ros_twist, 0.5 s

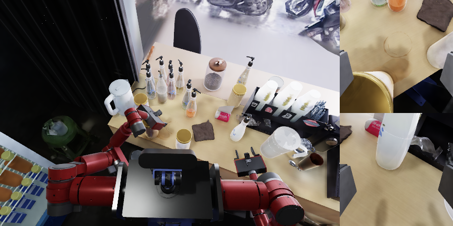R 291 -434 97, 93 1 -37, 13 -95 29, 78. L 434 64 206, 34 -44 -83, -77 -63 2, 78. Camera -128 -8 1232, 51 1 -86, 3 -100 0

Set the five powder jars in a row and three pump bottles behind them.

right_twist: {linear: {x: 0.000, y: 0.000, z: 0.000}, angular: {x: 0.00, y: 0.00, z: 0.00}}
right_gripper: {position: 0.078}
left_twist: {linear: {x: 0.174, y: 0.277, z: 0.004}, angular: {x: 0.08, y: 0.09, z: 1.35}}
left_gripper: {position: 0.078}
